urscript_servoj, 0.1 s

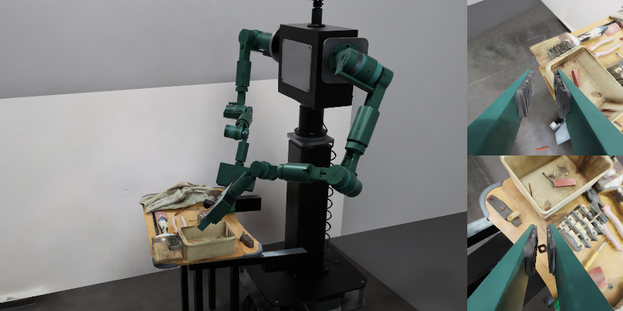R joints -77 101 49 -71 -7 60 7, 317 39 115, 35 33 -88, 79 -61 8, 11. L joints 62 65 -31 -82 -12 45 -42, 488 233 160, 53 -35 -77, -55 -84 0, 25. Camera 900 1677 966, -32 -88 -34, -94 34 0
servoj([-1.3390, 1.7663, 0.8514, -1.2368, -0.1179, 1.0413, 0.1212]) # right
rq_move(219) # right
servoj([1.0867, 1.1408, -0.5431, -1.4303, -0.2045, 0.7884, -0.7246]) # left
rq_move(177) # left

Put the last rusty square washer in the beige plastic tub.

servoj([-1.2275, 1.7580, 0.8113, -1.0304, 0.0037, 0.7624, -0.0943]) # right
rq_move(233) # right
servoj([1.0892, 1.1350, -0.5446, -1.4293, -0.2070, 0.7799, -0.7226]) # left
